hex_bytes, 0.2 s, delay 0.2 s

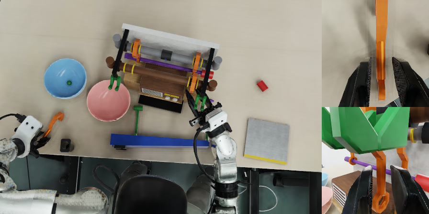R 80 754 244, -50 -27 82, 85 1 52, 21. L -353 916 153, 33 84 43, 81 -2 -59, 24. Camera 940, 0 97 26, 100 0 0

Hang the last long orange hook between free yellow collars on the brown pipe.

800800800800800800C02804803804800800800C08
